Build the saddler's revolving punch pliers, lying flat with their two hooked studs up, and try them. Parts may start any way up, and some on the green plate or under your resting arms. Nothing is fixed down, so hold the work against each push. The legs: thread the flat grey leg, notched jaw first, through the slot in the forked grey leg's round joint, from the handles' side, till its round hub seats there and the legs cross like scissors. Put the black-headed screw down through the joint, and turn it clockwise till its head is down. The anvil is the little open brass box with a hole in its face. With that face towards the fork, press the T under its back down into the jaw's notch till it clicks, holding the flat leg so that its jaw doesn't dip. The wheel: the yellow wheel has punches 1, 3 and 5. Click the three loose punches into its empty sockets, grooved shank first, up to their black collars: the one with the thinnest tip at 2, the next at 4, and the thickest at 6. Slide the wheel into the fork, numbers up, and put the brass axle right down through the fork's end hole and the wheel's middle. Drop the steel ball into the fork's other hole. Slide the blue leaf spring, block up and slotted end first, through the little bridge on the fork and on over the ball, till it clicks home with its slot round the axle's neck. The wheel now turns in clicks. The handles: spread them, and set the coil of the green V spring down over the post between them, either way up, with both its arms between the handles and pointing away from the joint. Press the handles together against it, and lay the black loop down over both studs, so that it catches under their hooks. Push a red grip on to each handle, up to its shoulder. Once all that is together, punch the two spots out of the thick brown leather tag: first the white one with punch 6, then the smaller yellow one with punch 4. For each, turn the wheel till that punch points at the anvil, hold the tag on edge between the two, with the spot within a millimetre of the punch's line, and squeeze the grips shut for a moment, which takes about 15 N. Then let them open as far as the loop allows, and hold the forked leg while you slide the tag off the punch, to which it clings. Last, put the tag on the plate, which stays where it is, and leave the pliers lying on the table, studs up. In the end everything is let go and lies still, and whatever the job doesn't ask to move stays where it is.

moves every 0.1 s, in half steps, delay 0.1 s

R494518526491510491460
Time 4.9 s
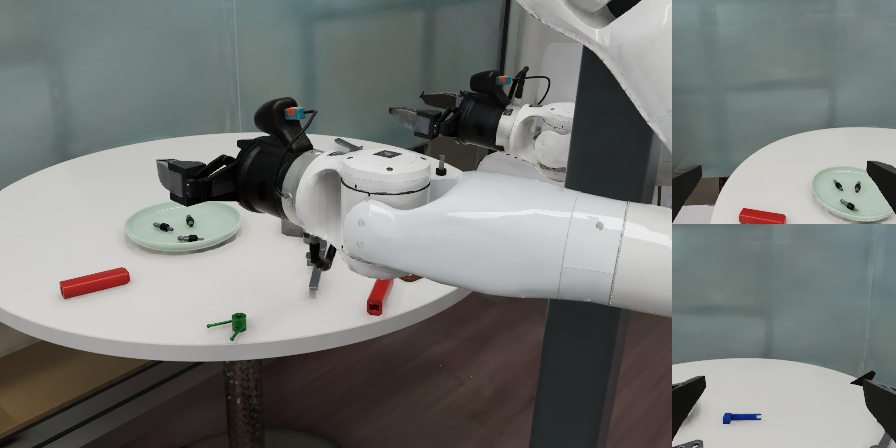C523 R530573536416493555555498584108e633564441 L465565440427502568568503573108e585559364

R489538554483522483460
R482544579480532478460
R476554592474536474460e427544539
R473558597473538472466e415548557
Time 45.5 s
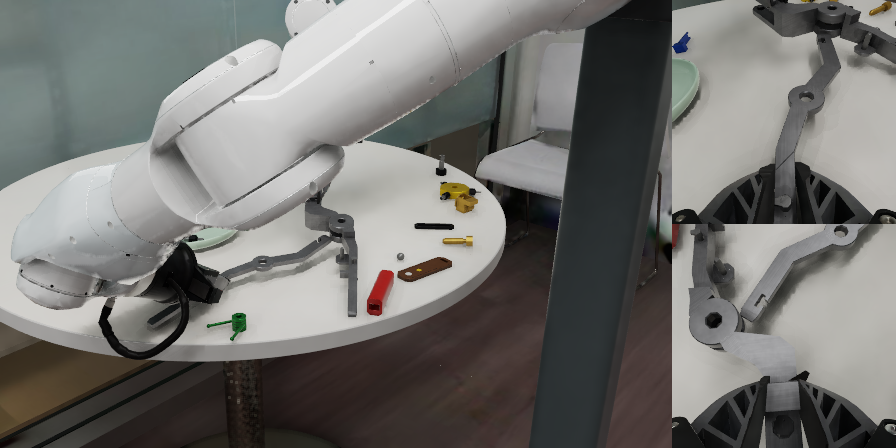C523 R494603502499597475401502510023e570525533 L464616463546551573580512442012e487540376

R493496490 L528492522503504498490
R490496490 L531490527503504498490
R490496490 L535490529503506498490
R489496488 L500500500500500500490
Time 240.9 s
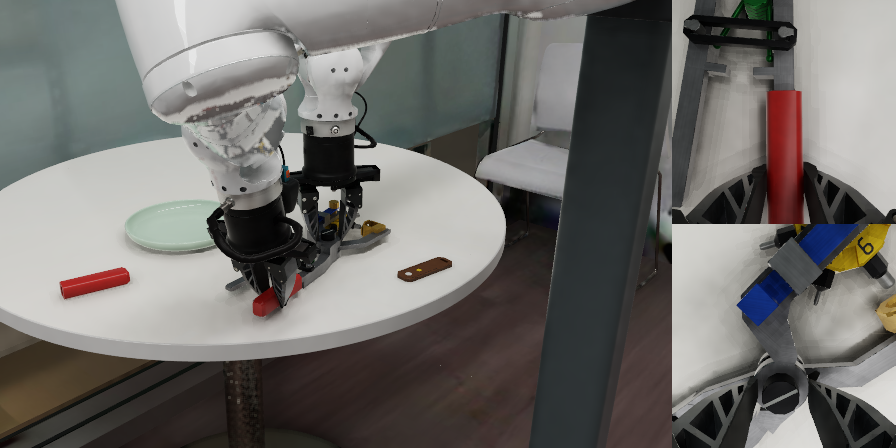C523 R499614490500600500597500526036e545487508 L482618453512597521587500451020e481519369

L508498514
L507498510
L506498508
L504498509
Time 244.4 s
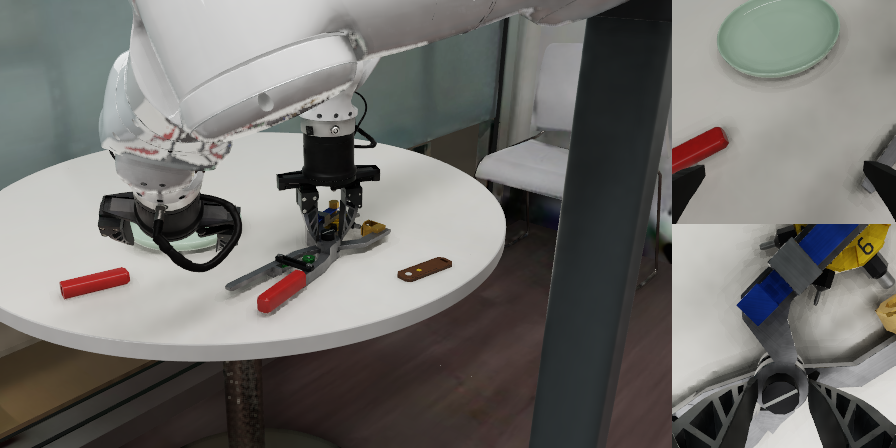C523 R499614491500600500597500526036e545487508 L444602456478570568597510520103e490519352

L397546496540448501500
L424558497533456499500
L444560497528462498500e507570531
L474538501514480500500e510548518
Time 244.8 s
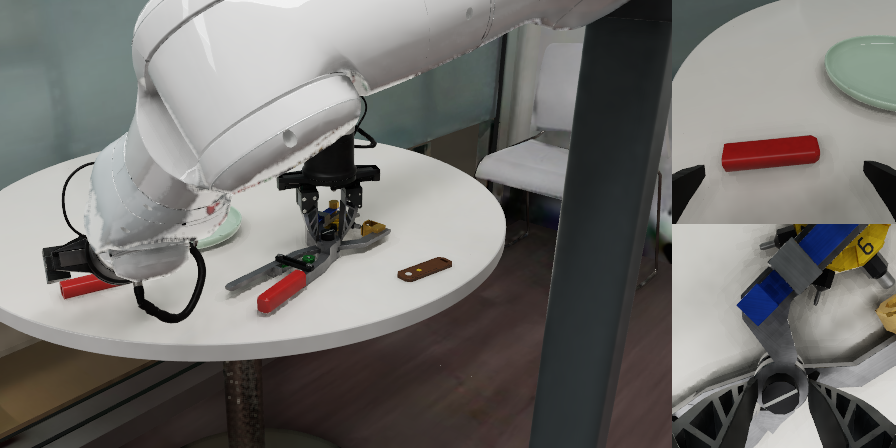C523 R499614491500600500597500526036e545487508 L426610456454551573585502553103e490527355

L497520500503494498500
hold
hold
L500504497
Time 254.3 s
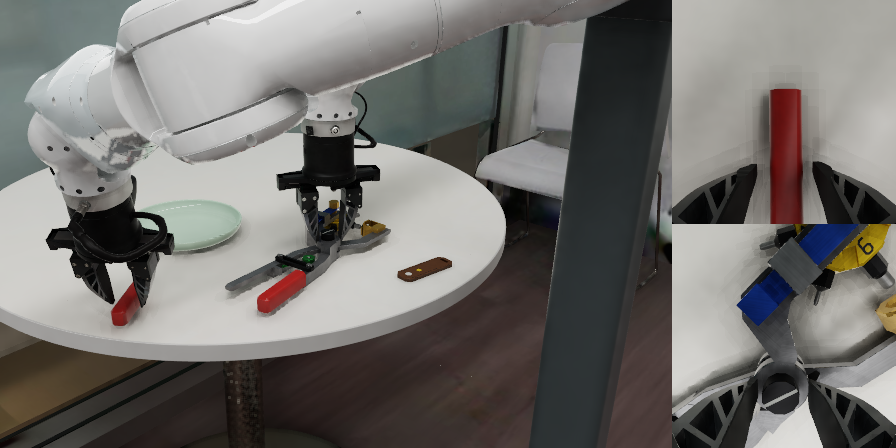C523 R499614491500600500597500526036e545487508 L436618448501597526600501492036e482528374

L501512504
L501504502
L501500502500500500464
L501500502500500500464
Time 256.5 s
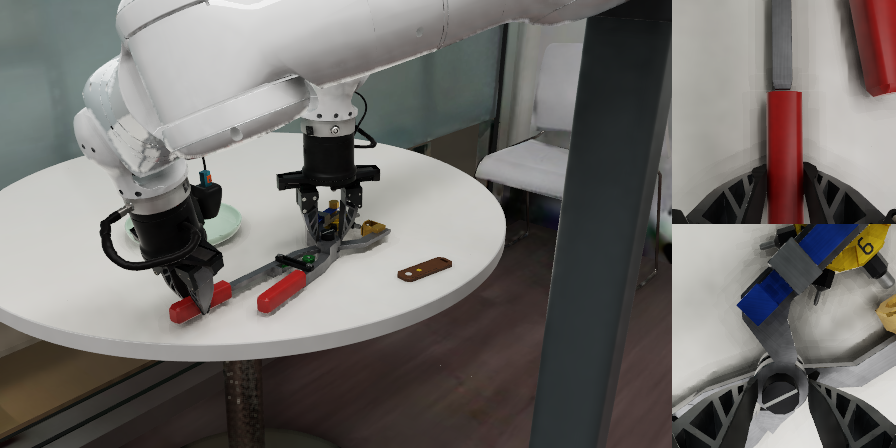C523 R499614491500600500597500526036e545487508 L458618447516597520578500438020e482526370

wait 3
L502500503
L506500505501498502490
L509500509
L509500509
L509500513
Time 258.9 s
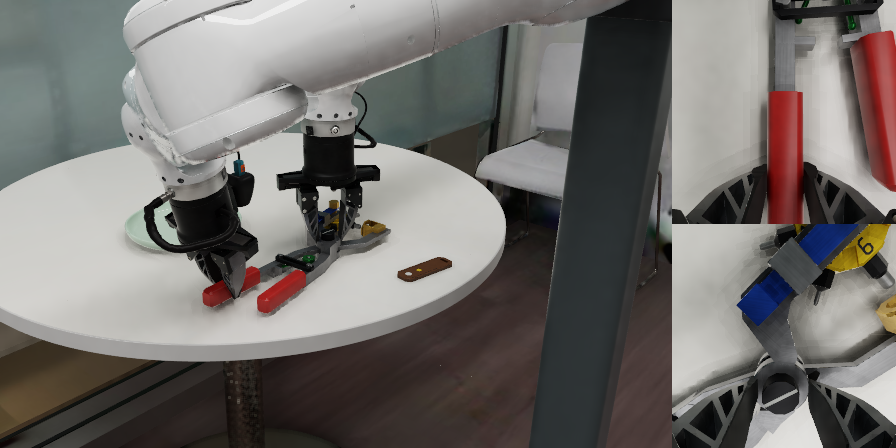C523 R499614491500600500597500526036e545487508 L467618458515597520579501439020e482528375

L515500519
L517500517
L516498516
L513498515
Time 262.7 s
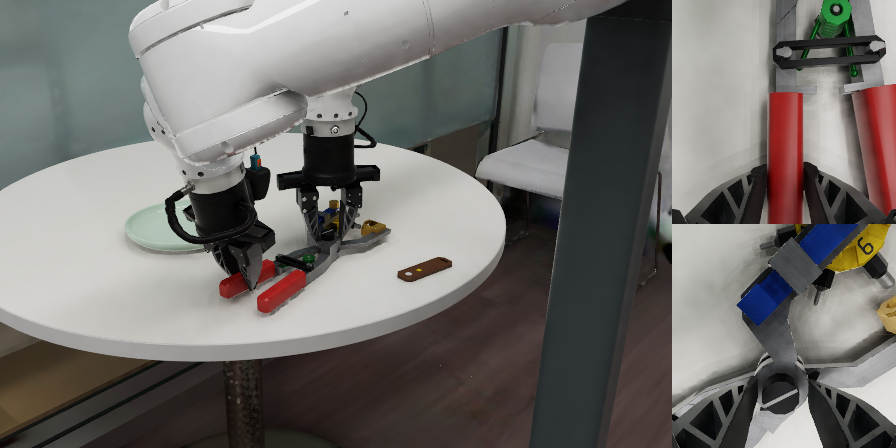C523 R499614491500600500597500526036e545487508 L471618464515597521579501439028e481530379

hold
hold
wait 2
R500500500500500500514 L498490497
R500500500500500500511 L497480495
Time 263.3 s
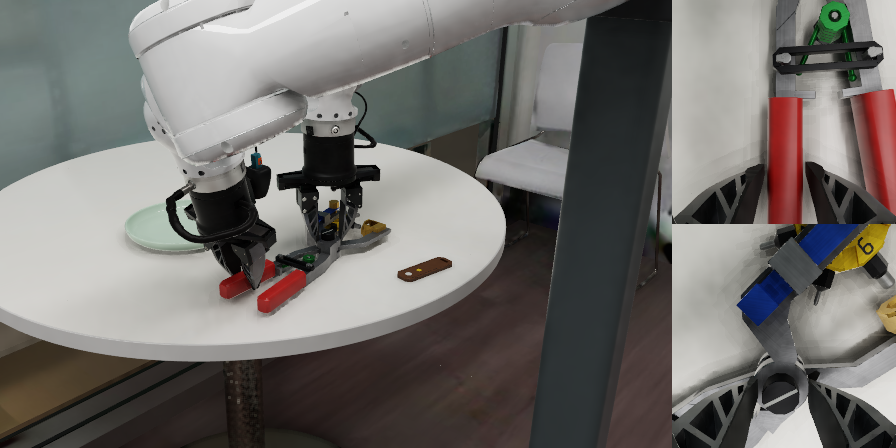C523 R499614491500600500597500526037e546487508 L471617464515597521579501439027e481529378

R500490500500500500509 L494466495
R500480500 L493458493
R500466500 L494472495
R500458497 L496488498
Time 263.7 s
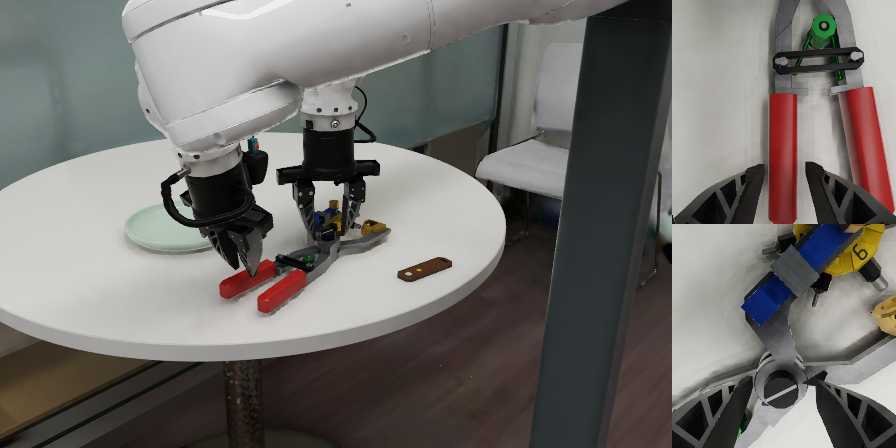C523 R499611491500600500597500526046e547485509 L470611463515597521579501439027e481527377

R498470501494518495475 L526488506500504497519
R499484506486534490475 L555478513504508495519
R494490516479550488486 L585476521509512491512
R494488516474558484500 L601480522510512490500
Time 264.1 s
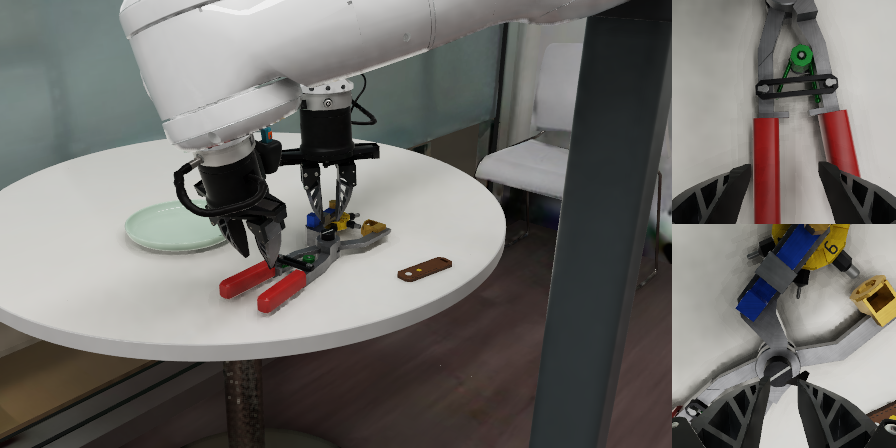C523 R500606492506599490600494505022e549484513 L480607465519595523576500435045e481527376

R491488519473562482500 L613490521508514490500
R490488517473562482500 L614494523508514490500
R491488519473562482500 L616498526510514490500e512536506
R491488519473562482500 L618502525510516490500e514542510
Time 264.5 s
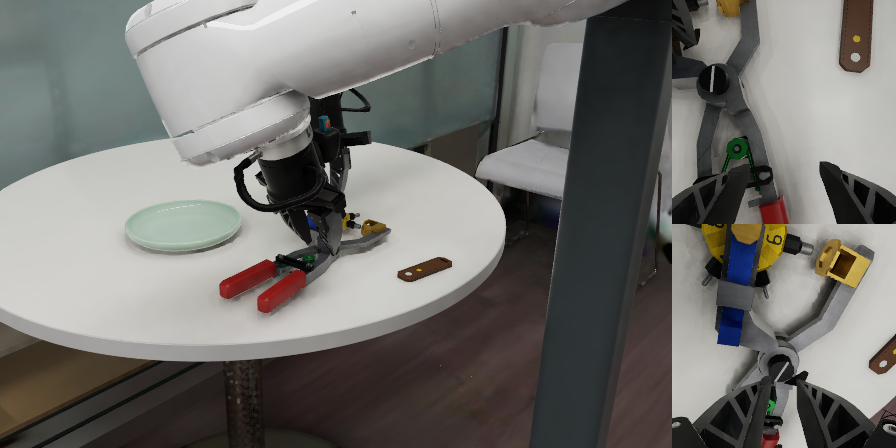C523 R499603495510594467591478464022e553491520 L502606470528592527570500429046e483531376

R493488517473562482500 L616508524509516489500
R493488517473562482500 L615510525509514489500
R494488519473562482500 L598516522508512490500
R494488519473562482500 L585518517506512491500
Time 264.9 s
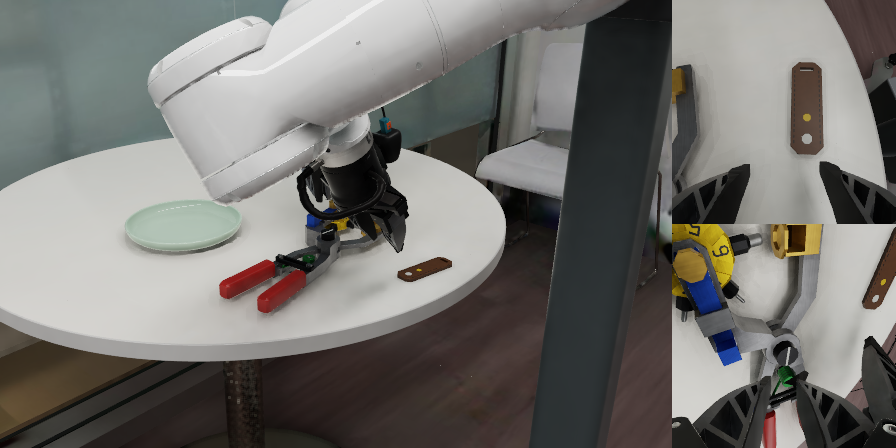C523 R497599498500583444559455433022e560498529 L525608475538588530562500422046e485538379

R495488518473560482500 L547512508504506495500
R494488516472560481500 L518504502
R493488517472562481500e556532539
R494488519473562482500e562528537
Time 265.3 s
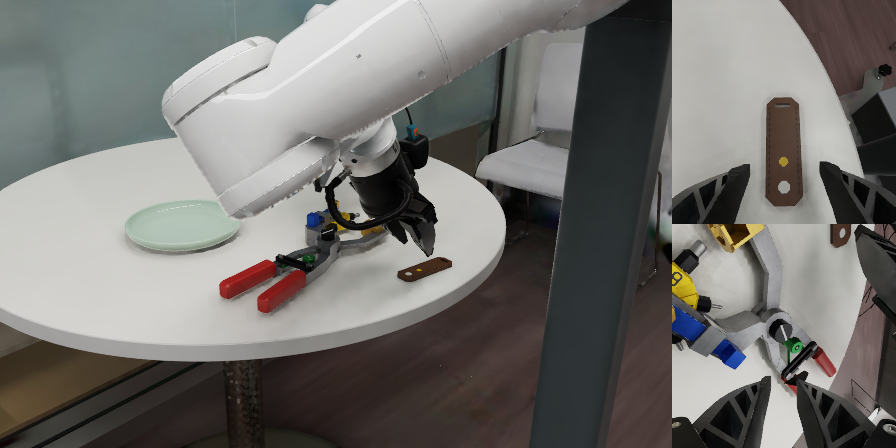C523 R495597502484573434523438425022e568502535 L529609476540587530561499421046e486541381

R496486512471560483500
R498486511472558481500
R499486513472558481500
R499486513472560481500
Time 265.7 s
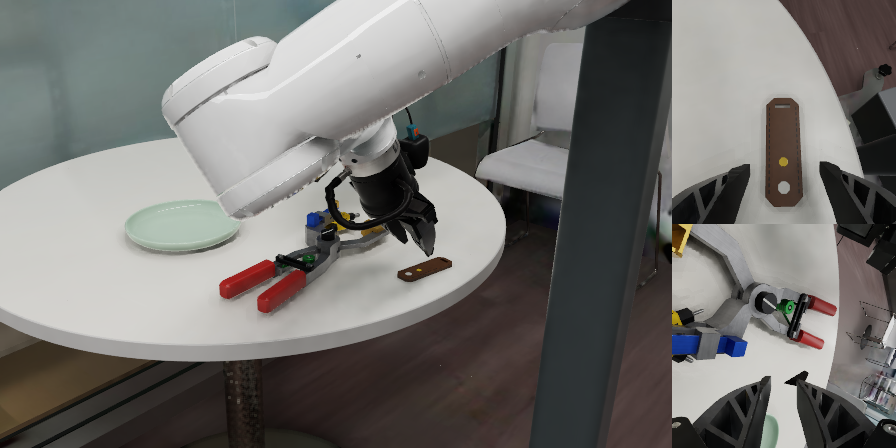C523 R493593506462563432483423438022e581505541 L529609476540587530561500421046e486541381

R501488512470560482500
R499486513470558482500
R501490512476550483500
R500490507481540487500
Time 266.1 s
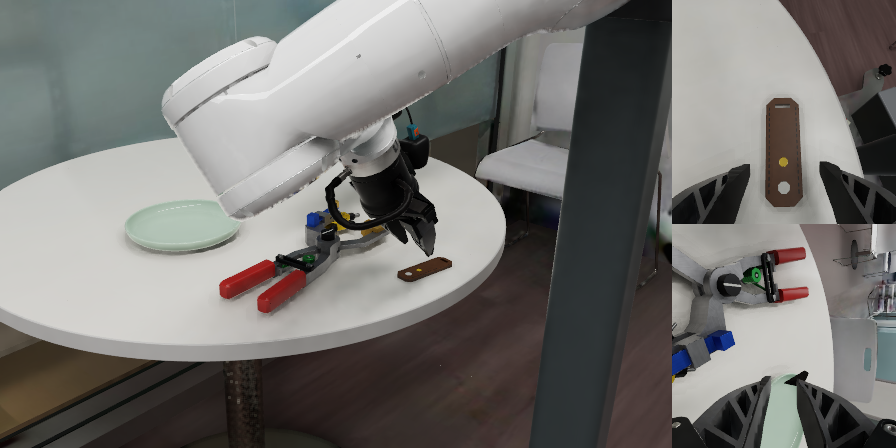C523 R492591509442556441452418469022e591505544 L529609476540587530561500421046e486541381

R503494500490520492500
R505500497e514508502
Re508510501
hold
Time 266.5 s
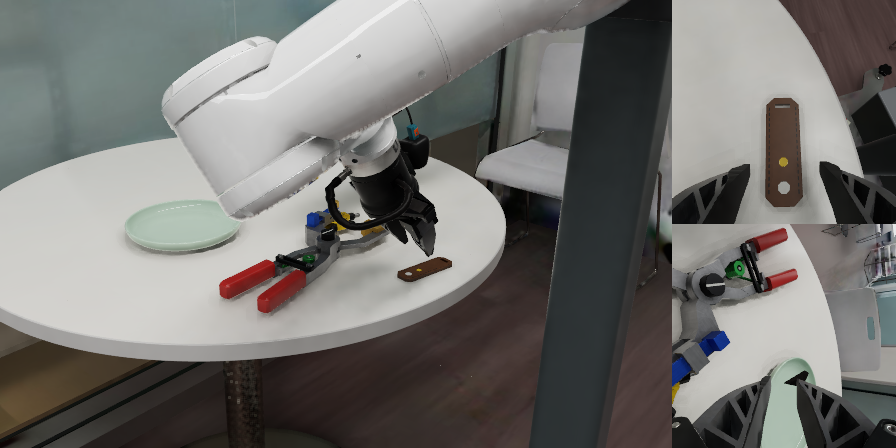C523 R492590510439556444447418477022e595505545 L529609476540587530561500421046e486541381

hold
hold
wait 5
L509520506
L518540515
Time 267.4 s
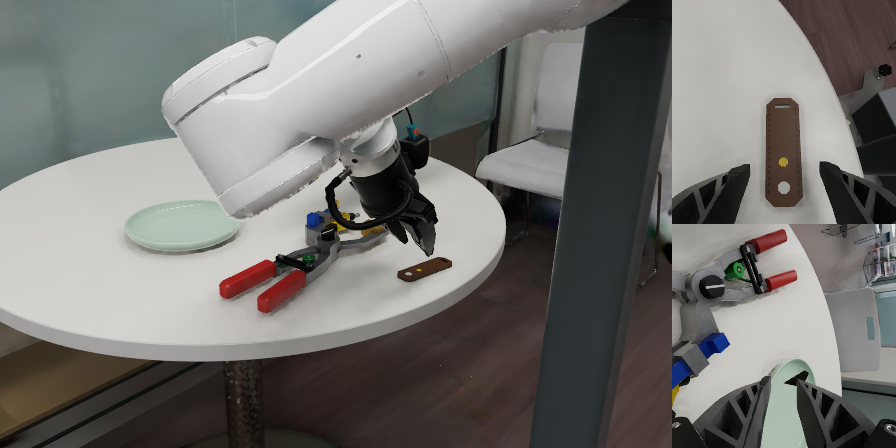C523 R492590509439556444447418477022e595505545 L529610477539587531561500421046e487542381

L521544512
L520536511
L513526508
L511520505
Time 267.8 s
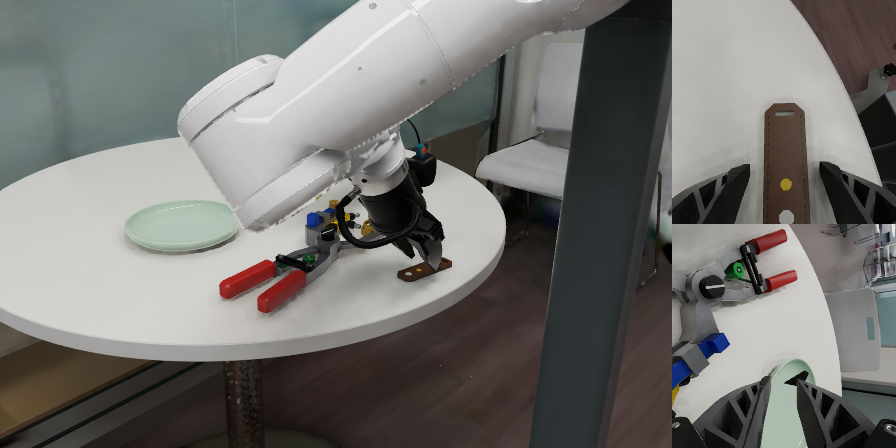C523 R492590509439556444447418477022e595505545 L533617479540587530561500421046e489545384

L504512502
L503506500
L500502500500500500460
L500502500498500501460
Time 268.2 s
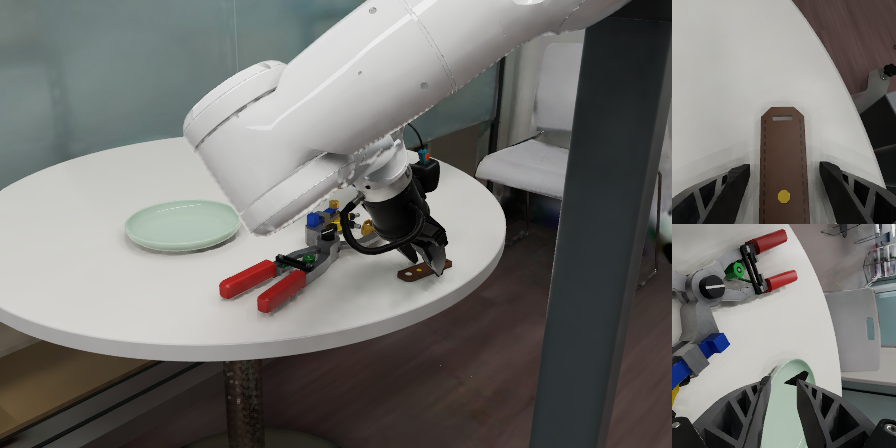C523 R492590509439556444447418477022e595505545 L534619479540587530561500421033e489546385

L499502498498500501468
L499502498500500500472
L499502498500500500472
L499502498498500501472
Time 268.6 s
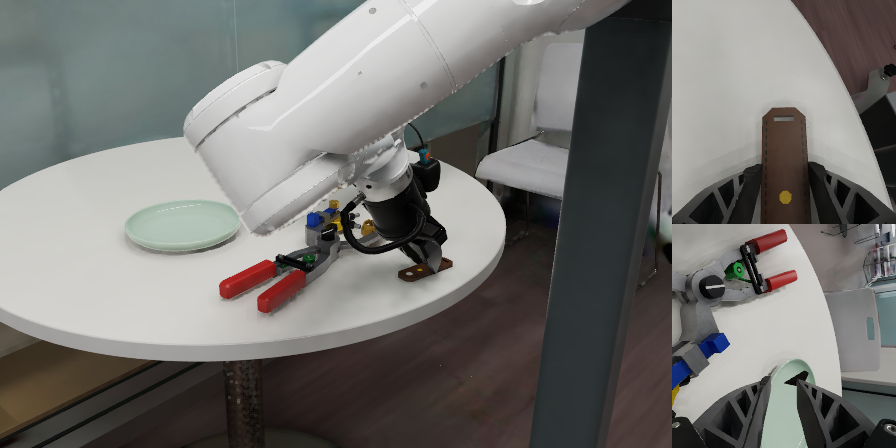C523 R492590509439556444447418477022e595505545 L534619479540587530561500421029e489546385

L499490498
L499478498
R497494500 L488450504499486491490
R497488500 L475430510499470481490
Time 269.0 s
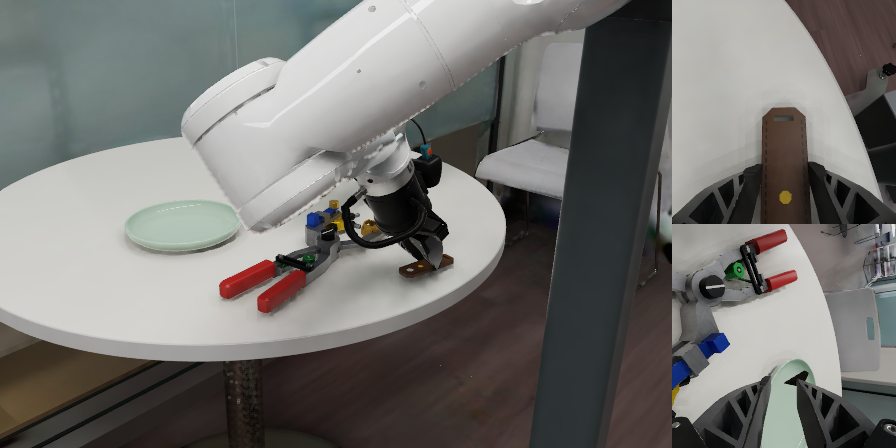C523 R493590509439556444447419477022e595505545 L533612480541585532566496425029e489545383

R495480496 L453412516499456474490
R492478496 L439402518497448471490
R488486494 L415410528498444470490
R486496490 L405424532497446468490
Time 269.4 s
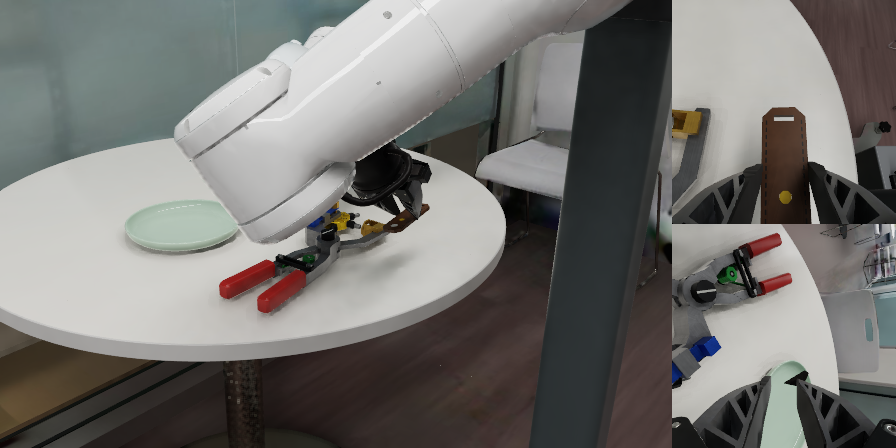C523 R492587508439556444447419477022e595504545 L523595484545578544584481449029e490545378

R489510491 L388456535496446466490
R491518494 L382476541497446468490
R493522500 L384508540496444466490
R494520502 L388526542498444465490e513522522
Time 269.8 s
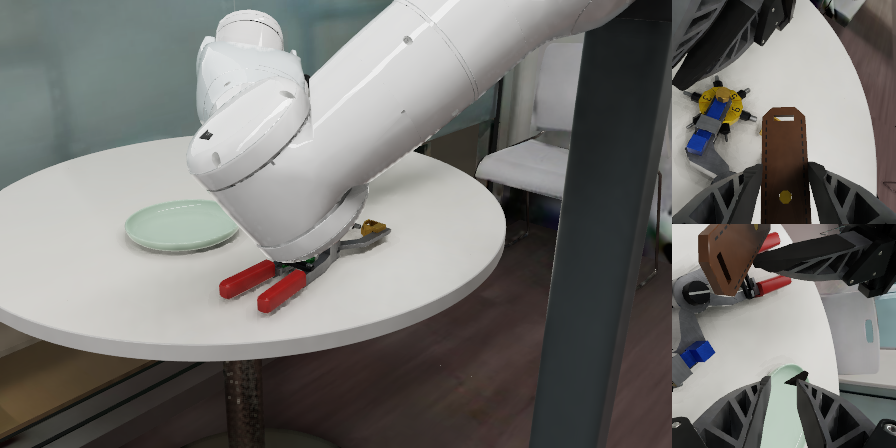C523 R490590506439556443447419477022e593505544 L499589491541569560590460484029e493548377

R497518502 L411544530495454469490e509516520
R497516502 L430548522496462476490
R497508502 L466528514498480487490
R497502502 L493510505501494494490
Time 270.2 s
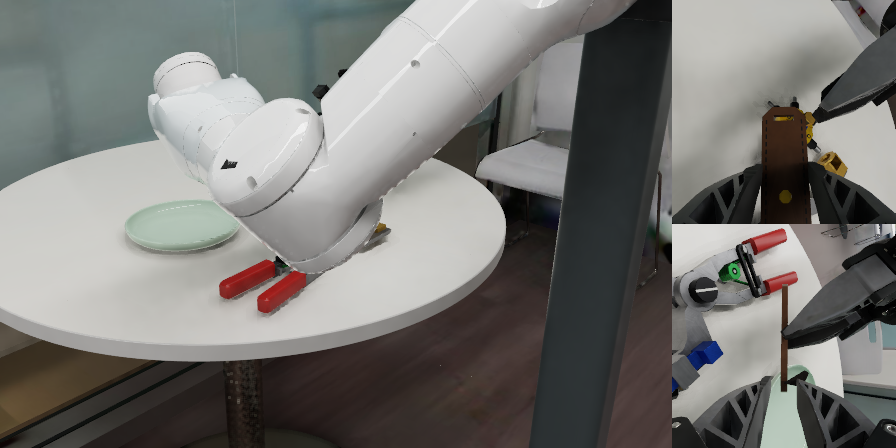C523 R490593506439556443447419477022e591507544 L485598496535564568583445509029e495552381

R495500503 L502498503
R497500502
R498500504
R498500504
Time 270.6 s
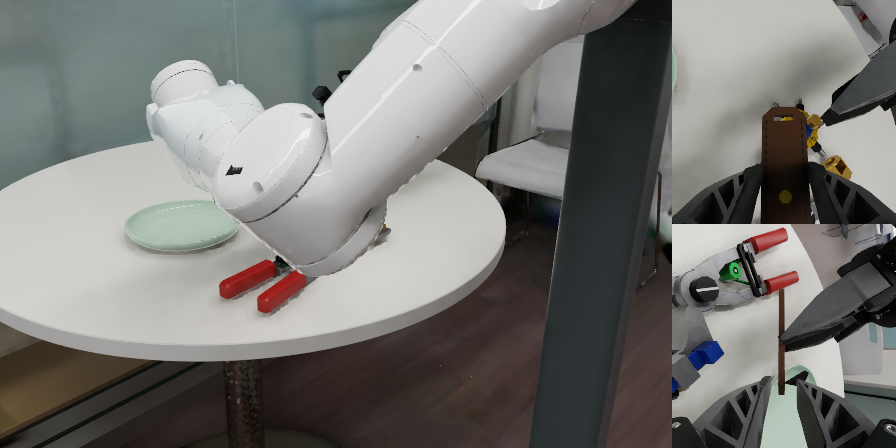C523 R490592506439556444447418477022e591507544 L485598496535564569583445509029e496553381

R497500502
R498500504
R498498504
R498498504
R497498502
R497498502
R498498504
R498498504
R497498502
R497498502
R497498502
R498498504
R498498504
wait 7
R491510491
R484516484
R486518480
R492510489
R493510490
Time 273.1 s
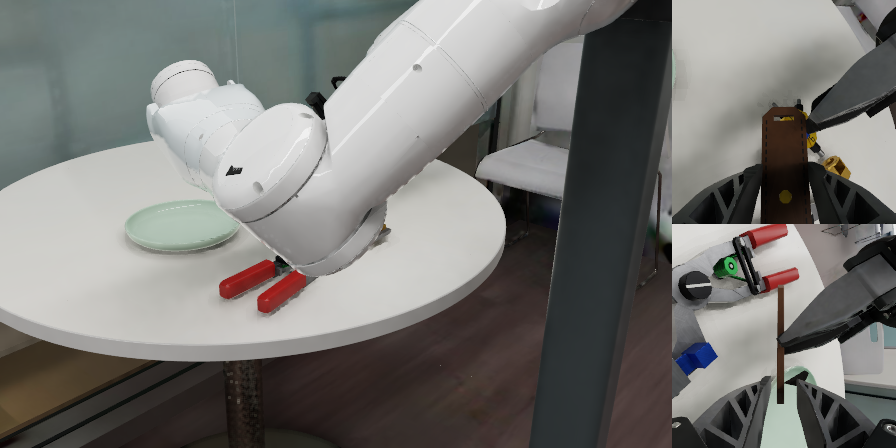C523 R487595504439556444447418476022e588508543 L485598496535564569583445509029e496553381

R491510491
R492510489
R493508490
R492508489
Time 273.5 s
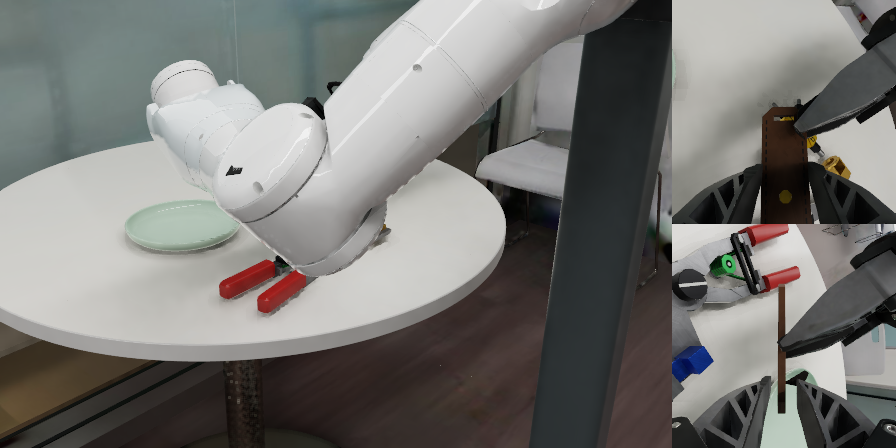C523 R485597502439556444447418476022e586509543 L485598496535564569583445509029e496553381

R490510490
R495506493
R500504497
R502502499500498500478
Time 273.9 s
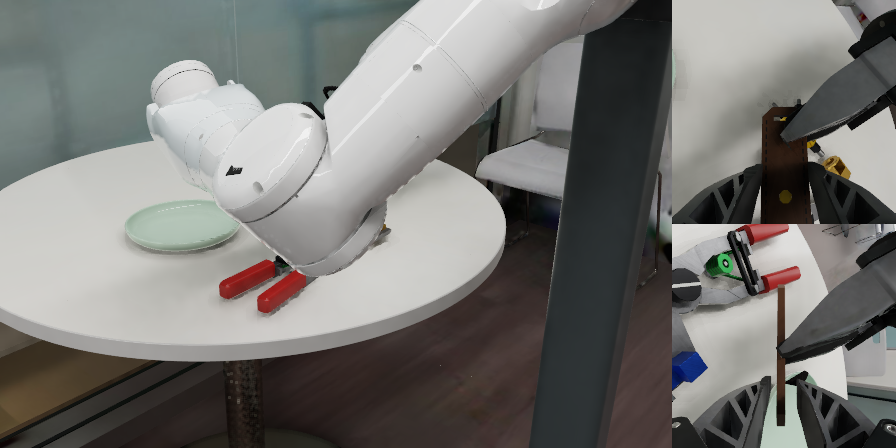C523 R484598501439556444447418476022e584510542 L485598496535564569583445509029e496553381

R502502499500498500478
R500502497500500500491
hold
hold
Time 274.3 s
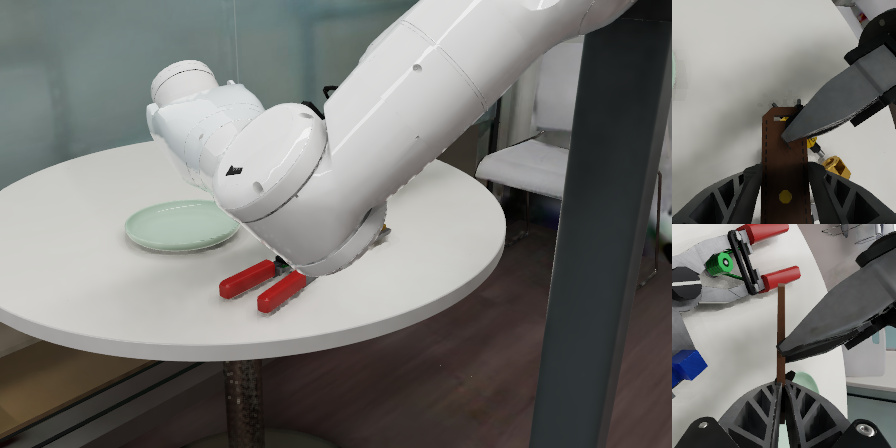C523 R484598502439556444447418476005e584510542 L485598496535564569583445509029e496553381

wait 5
L500498500500500500514
L500498500500500500510
L498498501500500500508
hold
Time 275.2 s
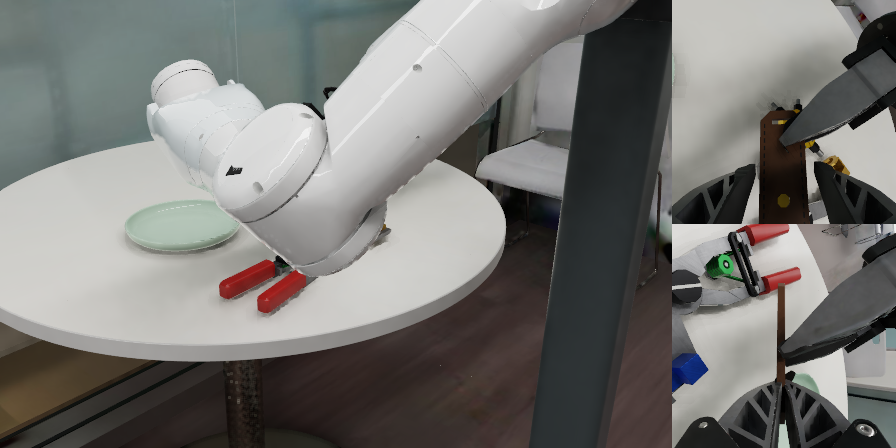C523 R484598501439556444447418476005e584510542 L485597496536563569583444508039e496553381

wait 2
L493494490
L490486482
L480470468
L475462454e474456455
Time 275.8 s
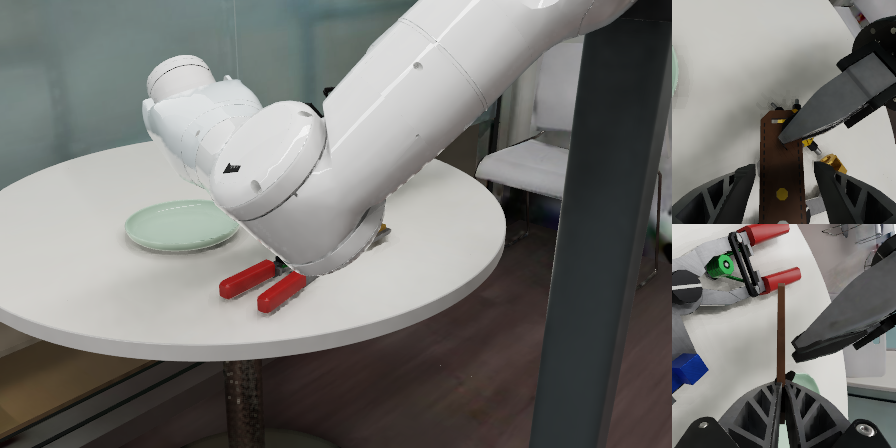C523 R484598501439556444447418476005e586510542 L484594493536563569582444508039e494550378

R521488527495510486496 L473492441506514513540e467436442
R545478551491522472496 L474528428511528529540
R570470576486534463496 L475560401514540537540
R589468582485540457496 L471564389520546542532
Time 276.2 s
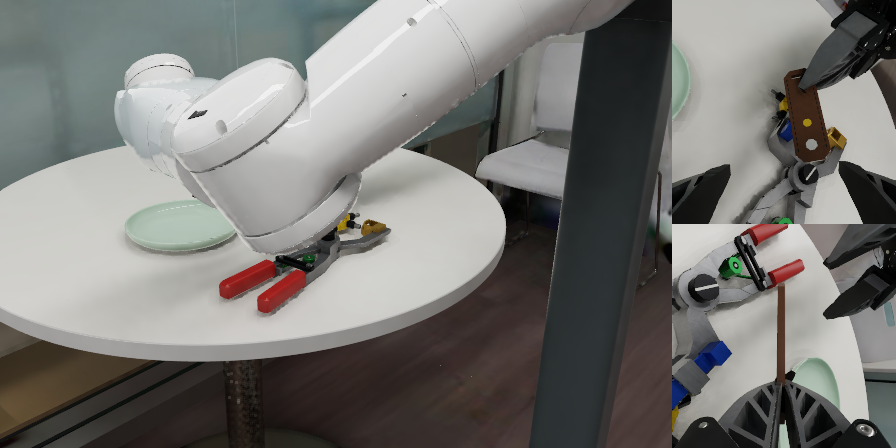C523 R493595510442563448431429490005e594506544 L480595481539561569590458485083e491541368

R597470586485542454496e603474508 L467570379519548545519
R599474582482540454496e598488500 L471568381519548545507
R600498569482540454496 L475560398516540537500
R601522564485542454496 L479550414513534530500
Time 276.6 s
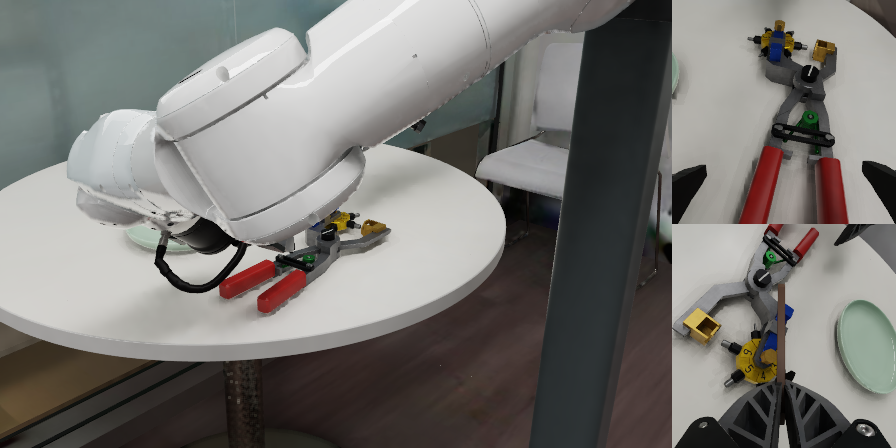C523 R513592527452577457412458521005e609502545 L475607459542563565586493450102e491536360

R580572527484542453496 L488530452506518515500
R552606498481542452496 L495514479
R528610473485534457496e447538505 L500502497
R511596473489528464496e445544502 L500502497
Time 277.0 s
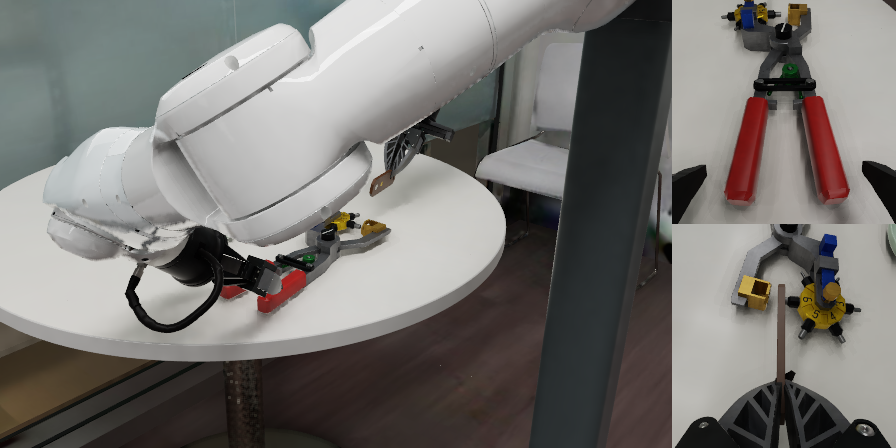C523 R525609529467585459414491551005e609504545 L473611454543564563583500444102e492535358

R497548478492514481496 L500502497
R501516494497504495496 L500502497
R501502504 L500502497
hold
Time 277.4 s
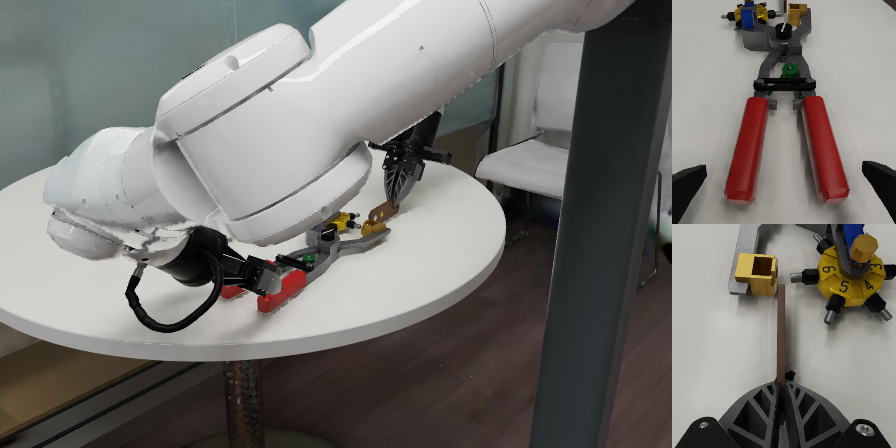C523 R525615527472586458417500556005e604508545 L473611454543564563583500444102e492536359

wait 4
R489500488 L507510510
R481502477502500499496 L511518516
R481502469 L515520521
R488502476 L509514513
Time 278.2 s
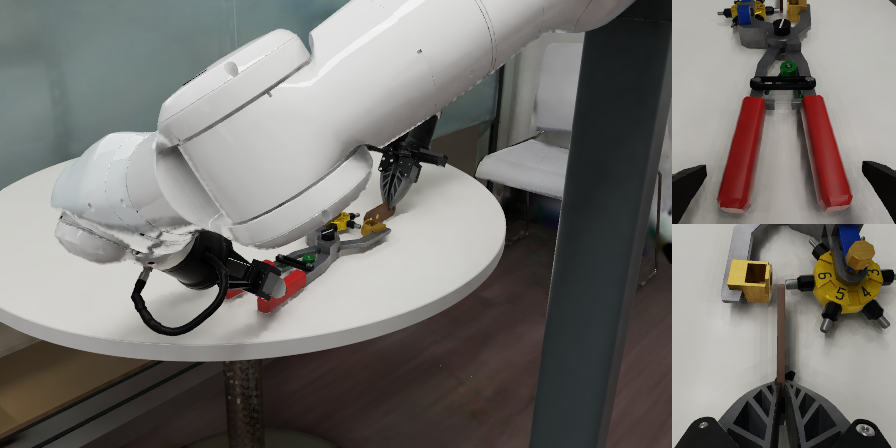C523 R522615524472587459418500557005e602508545 L475613456543565563582500443102e492537360

R494500485 L508512511
R496500488502498499496 L505512511
R495500486 L506512513
R495500489 L506510513
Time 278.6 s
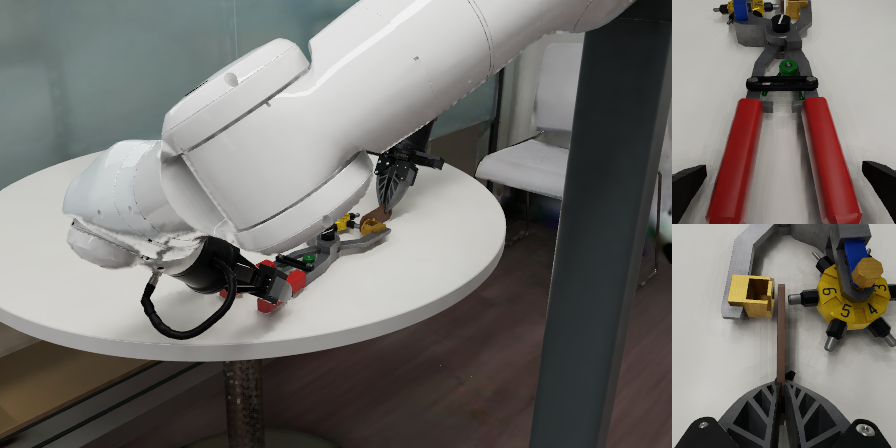C523 R521616522472587459417500556005e601508545 L476615458543565563582500443102e492538361

R495498493 L505506507
R499504496 L505508507
R499510496 L504510509
R500508497 L504506509
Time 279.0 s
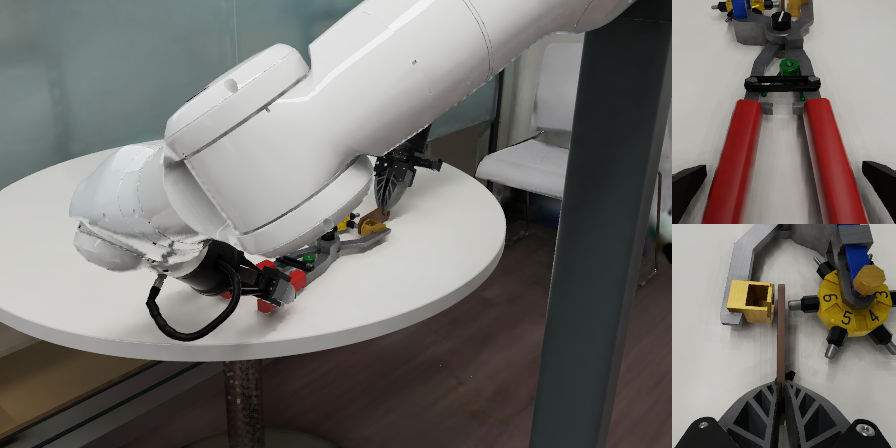C523 R521616521472587459417500556005e600508545 L477617459543565563582500443102e492539362

R500504500 L501502504
hold
L500502503500500500469
L500500503500500500469
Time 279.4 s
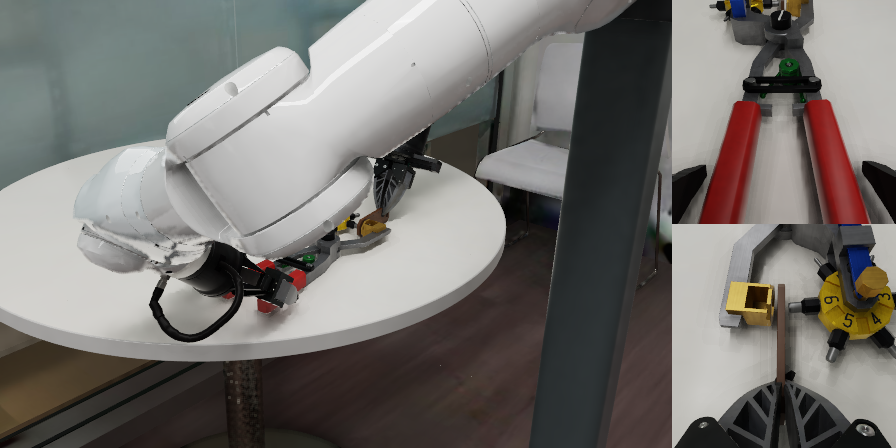C523 R520616521472587459417500556005e599509545 L478617459543565563582500443090e492539362

L500500503500500500481
R503502500
hold
hold
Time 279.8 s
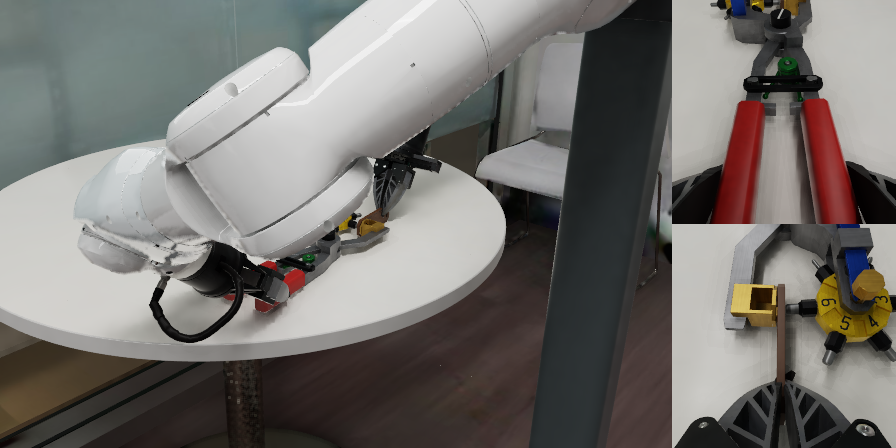C523 R520616521472587459417499556005e599509545 L478618460543565563582500443074e492540363

hold
hold
hold
hold
hold
hold
R504502502
R505502504
R505502504
R504502502
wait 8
R502502503
R503500505
R503500505
R502500503
hold
hold
hold
hold
hold
hold
hold
L500500500500500500460
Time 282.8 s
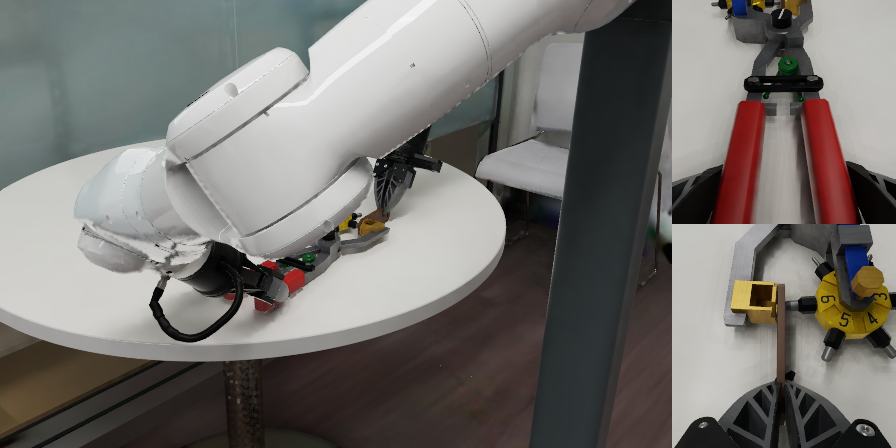C523 R521616521472587459417500556005e600509545 L478618460543565563582500443073e492540363

L500500500500500500460
L500500500500500500460
L499500498500500500460
L499500498500500500460
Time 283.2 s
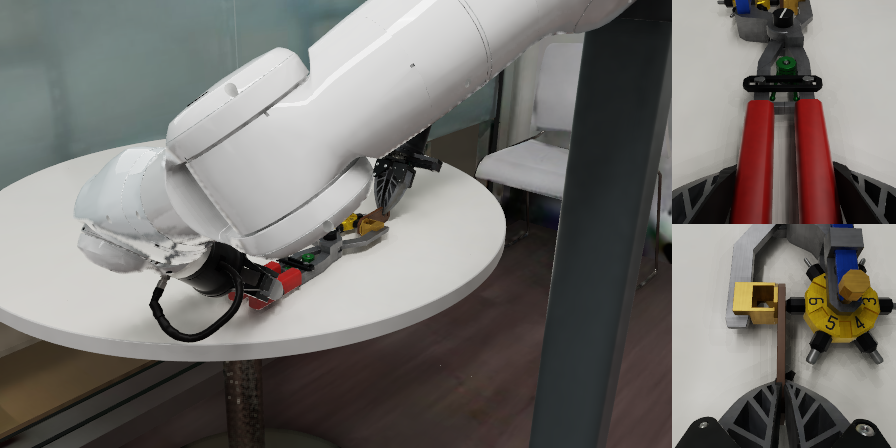C523 R521616522472587459417499556005e600509545 L477618460543565563582500443055e492540363

L500500500500500500460
hold
hold
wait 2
L500500500500500500521
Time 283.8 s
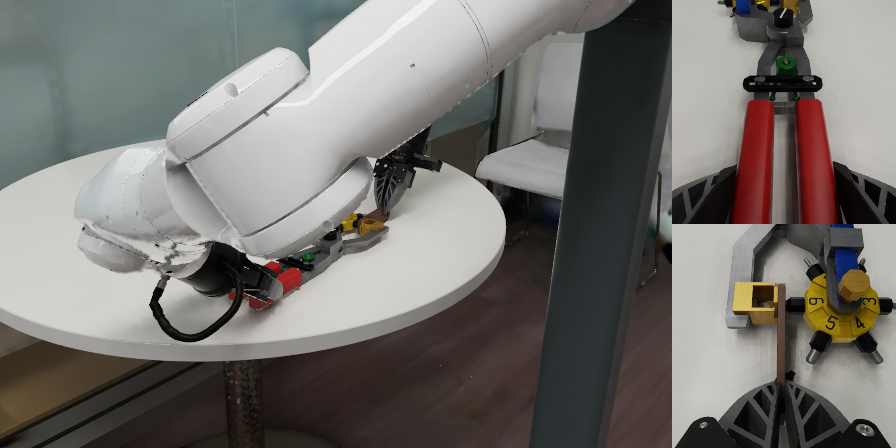C523 R521616522472587459417499556005e600509545 L477618460543565563582500443055e492540363

L500500500500500500521
L499500498500500500517
hold
hold
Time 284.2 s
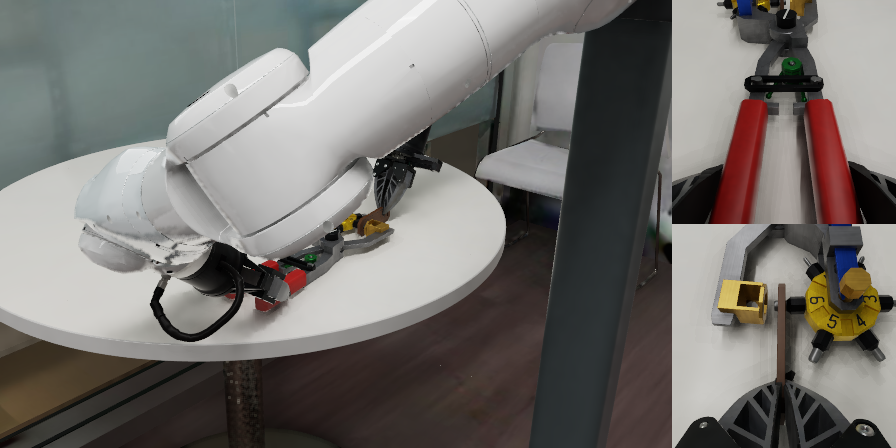C523 R521616522472587459417499556005e600509545 L478617460543564563582500443075e492540363

hold
hold
L500500497500500500529
L499500498500498500529
L500500500500500500517
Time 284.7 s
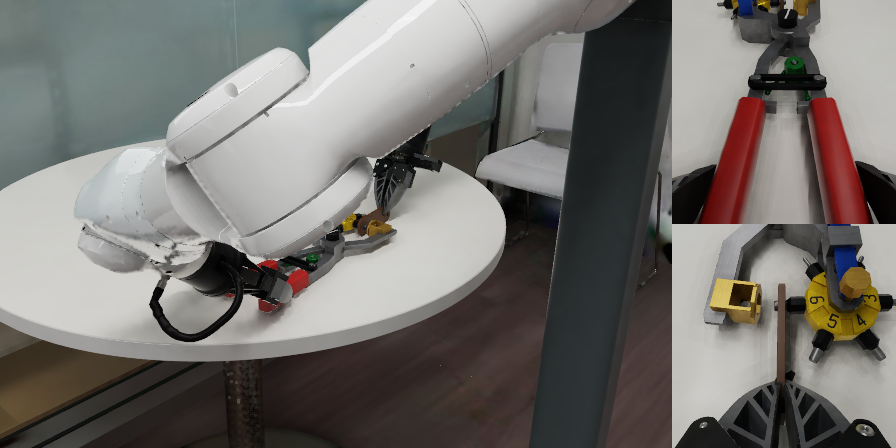C523 R521616522472587459417499556005e600509545 L477617460543565563582500443101e492540363

hold
hold
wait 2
L497494492
L491486484
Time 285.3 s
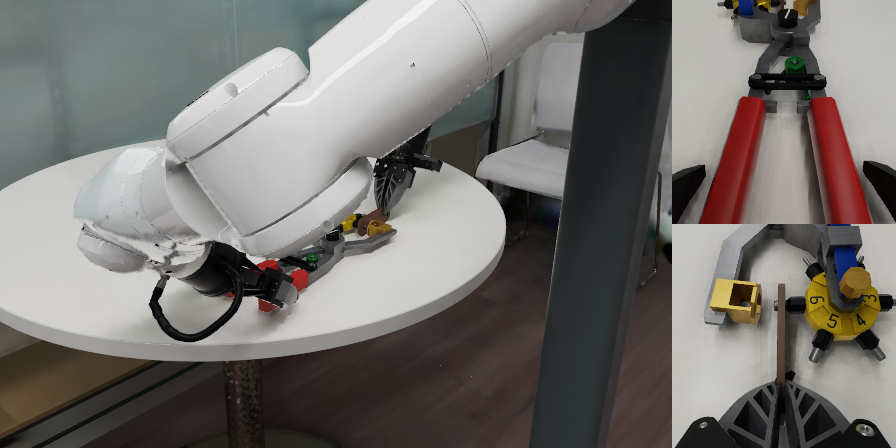C523 R521616522472587459417499556005e600509545 L477617459544564563582500443103e492539362

L481472472
L474464467
L491450501495496503460
L512442538490496507460
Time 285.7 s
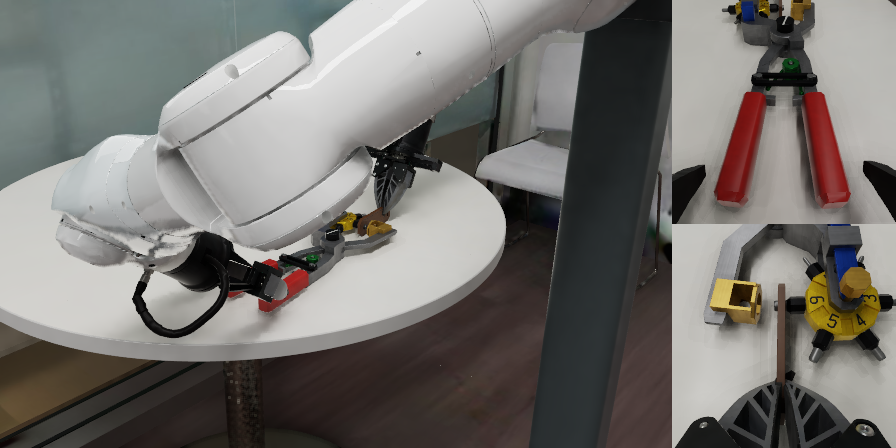C523 R521616522472587459417499556005e600509545 L474611455542566562583498445090e491536360

L537436581488498511460
L547442602483498514468
L560456621485500513480
L564472626486500512492e484538596
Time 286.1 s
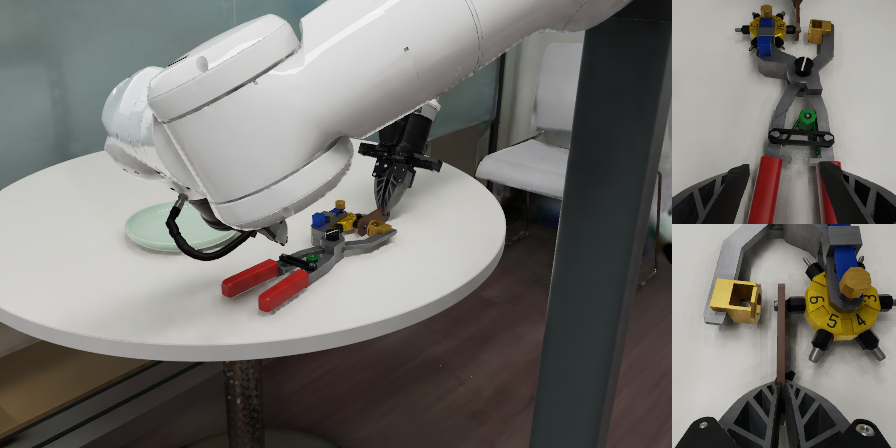C523 R521616522472587459417499556005e600509545 L481601473534577554585499448040e488536368

L565492628485500510500e490544615
L567500631485498510500
L556512612488498511500
L551518594490500510500
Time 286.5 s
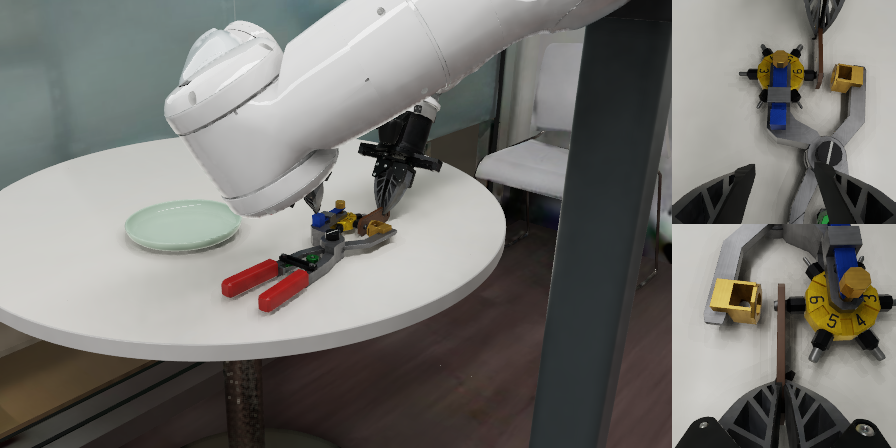C523 R521616522472587459417499556005e600509545 L493601497526585546587500450039e487542387

L526514548493500505500
L514502520
hold
hold
